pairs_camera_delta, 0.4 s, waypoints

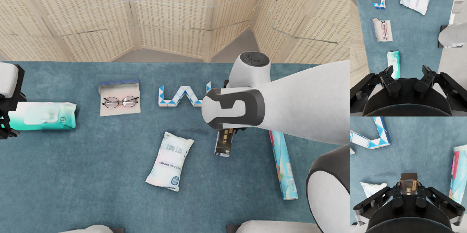R 177 42 874, -3 55 83, 98 20 -9, 41. L -388 -1 630, 0 38 92, 3 92 -38, 85. Camera 903, 0 -39 -92

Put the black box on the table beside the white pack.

R: position x=-40 y=+48 z=-14 rotation rx=+0.5 ry=-1.6 rz=-3.2 grip=-40 | L: rotation rx=-0.1 ry=+0.0 rz=+0.0
